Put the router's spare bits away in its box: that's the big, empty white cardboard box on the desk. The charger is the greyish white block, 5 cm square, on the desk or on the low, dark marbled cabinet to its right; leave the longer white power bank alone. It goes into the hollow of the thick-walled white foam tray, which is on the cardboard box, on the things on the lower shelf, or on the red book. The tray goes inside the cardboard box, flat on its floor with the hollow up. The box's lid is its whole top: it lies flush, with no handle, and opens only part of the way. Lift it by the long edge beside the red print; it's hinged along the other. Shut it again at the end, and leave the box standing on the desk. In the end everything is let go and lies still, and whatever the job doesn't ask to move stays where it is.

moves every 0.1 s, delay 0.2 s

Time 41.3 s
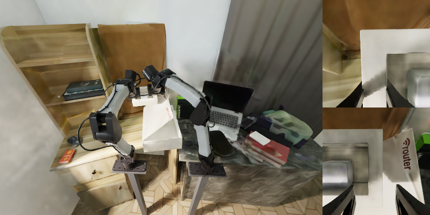C534 R487596437488566574599500516051 L451603442488566574599501515022

R500498503
R500498503
R500498503
R500498503
R500498502
R500499502
R500499502
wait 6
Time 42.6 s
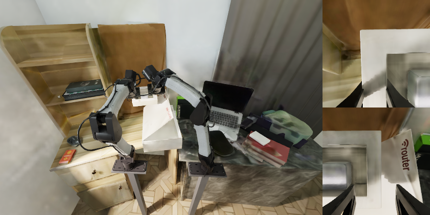C534 R488596438489566574599499516051 L451603442488566574599501515022

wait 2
R498505506500500499496
R497511512
R497516515500500498493
R498520514499500497495
R498525512497499496500
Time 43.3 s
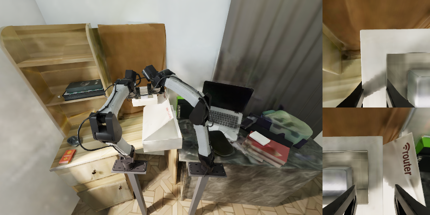C534 R487596441488564576599500515047 L451603442488566574599501515022

R498529513496499496500
R498529513496499497500
R498528511496499497500
R498522504496498498500
R498517497496498499500
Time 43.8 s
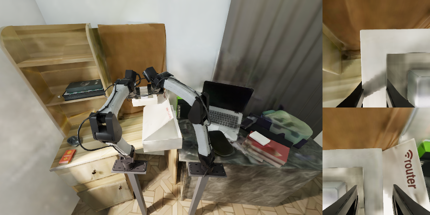C534 R486600448490562578599499513043 L451603442488566574599501515022

R498513495496498499500
R499511494496498499500
R499510494496498500500
R499510495496498500500
R499509495496498499500
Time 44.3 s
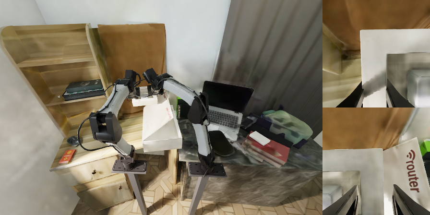C534 R486602450490563577599499513043 L451603442488566574599501515022

R499509495497498499500
R499509495497498499500
R499509495497498499500
R500509495497499499500
R500509495497499499500
R500509495497499499500
R499509495497499499500
R500509495497499499500
R499508495497499500500
R499508495497499500500
R499508495497499500500
R499507495497499500500
R499508495497499500500
R499507495497499500500
R500507495497499500500
R500507496497499500500
R500507495497499500500
R500507495
R500507495497499500460
R500507496497499500460
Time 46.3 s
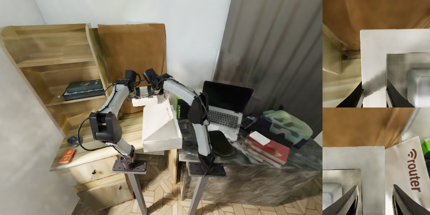C534 R486603449490563577599499514043 L451604442488566574599501515022

R500507496497499499479
R500507496497499499479
R500507496497499499479
R500507496 L500500500500500500525
R500507496 L500500500500500500525
R500506496 L500500500500500500519
R499503499
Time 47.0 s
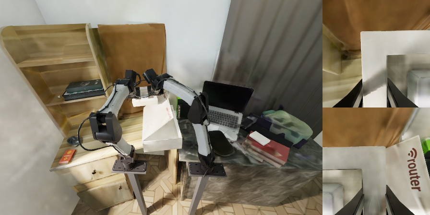C534 R486604449490564576599498514021 L451604442489566574599501514035

R499501499
hold
L501486489501499499500
L502472477
L500459466503499499500
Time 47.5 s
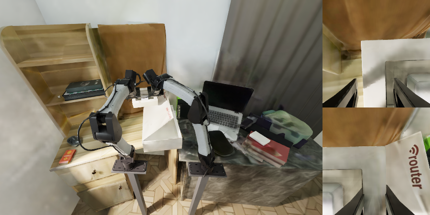C534 R486605448490566575599498515021 L451604441489567574599501514045

L498449462507499499500
R502490500499497500490 L493454463507498499500
R505479500498495499490 L491462469506498499500
R512462504500489500490 L493478482504498500500
R517449507502483503490 L496491492502499501500
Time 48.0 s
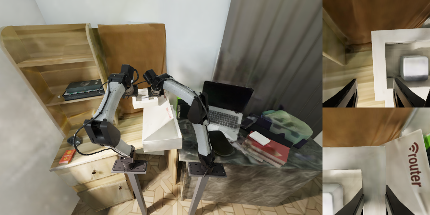C534 R487605448490568573599496517021 L451593428490568573599500513045

R529441503503474505490 L497496496
R535439498503467507490 L497497497
R542446493504460507490 L497497497
R544446490508456508490 L497497497
R544458487512454505490 L497497497
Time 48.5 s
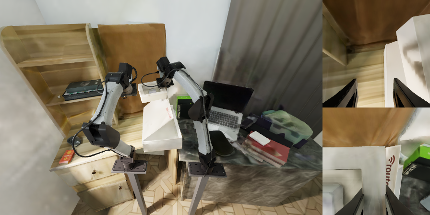C534 R501591452475571566593499536021 L451590426490567574599500513045

R540464486516453504490 L497497497
R536480487518454503490 L497497497
R533489492520455503490 L497497497
R529502495521458501490 L498497497
R526508498523460500490 L499497498
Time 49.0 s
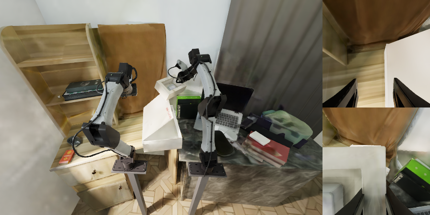C534 R528584453448566554571498571021 L450590426490567574599500514045

R522517502524463499490 L499497499
R520520502525465499490 L499498499
R513528501523466500490 L499497499
R508534500521468501490 L500498499
R492549495511471506490 L500497499
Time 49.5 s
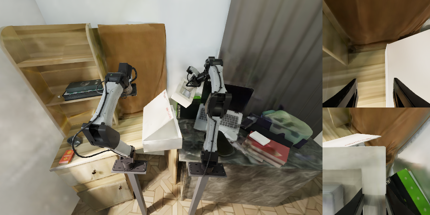C534 R544592455431558543538479590021 L450590425489566574599500514045

R481559491501475510490 L500497499
R470559487490481513490 L499497499
R463554486482486514490 L499497500
R458541486481491513490 L500497500
R460531489482495511490 L500497499
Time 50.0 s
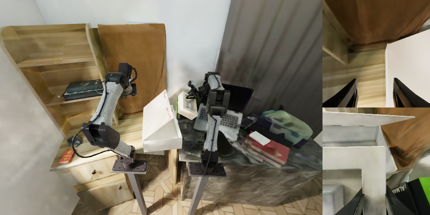C534 R543617452418554519511483598021 L450590425489567574599501514045

R467514491490498509490 L500497499
R473503494496499507490 L500497500
R484495497499501505490 L500497500
R492487499501501504490 L499497499
R495483498501501504490 L499497499
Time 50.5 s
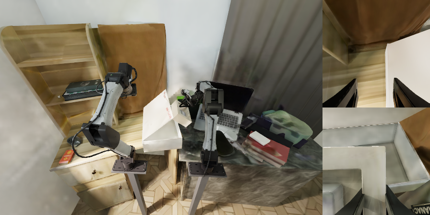C534 R532632449414551504504499600021 L450590425489567574599501514045

R495482498502501504490 L500497500
R495482499502501504490 L500497500
R495482498502501504490 L500497499
R495482498502501504490 L500497499
R495482498502501504490 L500497500
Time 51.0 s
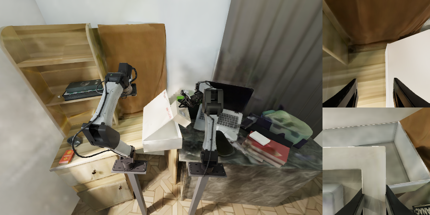C534 R531632449414551504505500600021 L450590425489567574599501514045

R495482498502500504490 L500497500
R495482498502500504490 L500497499
R495482499503500504490 L500497499
R495482499503500504490 L500497500
R495482499503500504490 L500497500
R495482499503500504490 L499497500
R495482499503500504490 L499497500
R496483499503500504490 L500497500
R496485500504500503490 L500497499
R497488500503500502490 L500497499
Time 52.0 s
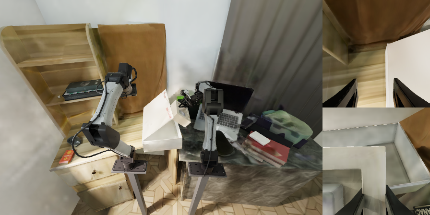C534 R531631449414550504505500600021 L450590425489567574599501514045

R498492500 L500497500
R498494500 L500497500
R498494500 L500497499
R486493505502499507490 L500497499
R475491509502498513490 L500497499
R466494510501496515490 L500497500
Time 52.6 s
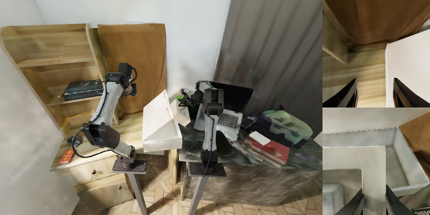C534 R530629449413548505505499600021 L450590425489567574599501514045

R465501509499494515490 L500497500
R467513508496494512490 L500497500
R470522510495494510490 L500497500
R471527508493495507490 L500497500
R472530506491495505490 L500497500
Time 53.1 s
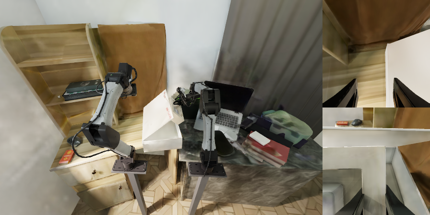C534 R519627452406535501498492600022 L450590425489567574599501514045

R474532503488496503490
R475535502487496501490
R478538501489497497490
R480541501490497494490
R482544500492498490490
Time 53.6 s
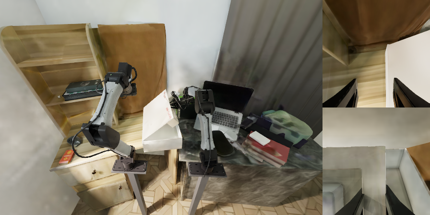C534 R508636453405531492492499600022 L450589425489566574599500514045

R484549501495498487490
R486549500497498483490
R488551498498498480490
R492550498499499479490
R495548499500499478490
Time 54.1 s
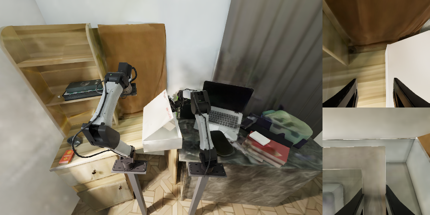C534 R501647453410541488487502599022 L450589425489566574599500514045

R499544499499501477490
R501543500500502477490
R503539501501503477490
R505536501501503477490
R507533501500504477490
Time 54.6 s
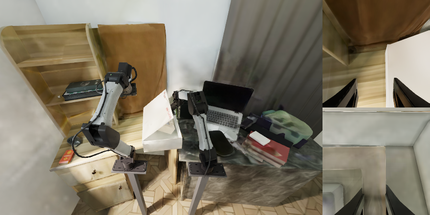C534 R498657452422562489486500599022 L450589425489566574599500514045

R508530502501505477490
R509527503502506477490
R510524503503506478490
R509519503503505481490
R508515503502504485490
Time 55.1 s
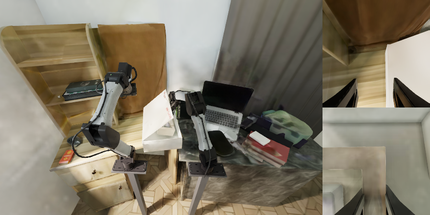C534 R499665452440580493489500599022 L450589425489566574599500514045

R508513502501503490490
R509513501499502493490
R507511500499501495490
R505510500499501496490
R505510500499501496490
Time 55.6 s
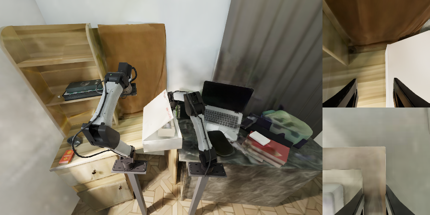C534 R500668452450586497492499600022 L450589425489566574599500514045

R505510500499501496490
R504510500499501497490
R504510500499501497490
R504510499499501497490
R504510499498501497490
R505510499498501497490
R504510499499501497490
R504510500499501497490
R504510499498501497490
R504510499498501497490
R504510499499501497519
R504509500499501497519
R504510499498501497515
R505510499499501496500
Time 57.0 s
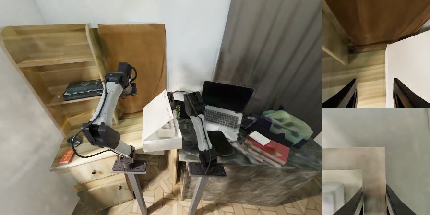C534 R500668452450587497492499600031 L450589425489566574599500514045

R504510500499501497500
R504510499499501497500
R511496498500501501500 L511507501496505500493
R518483498502502506500 L522514502493511501493
R527474498503503507500 L531519502491515501487
R534468503505505507500 L534520500491517501490
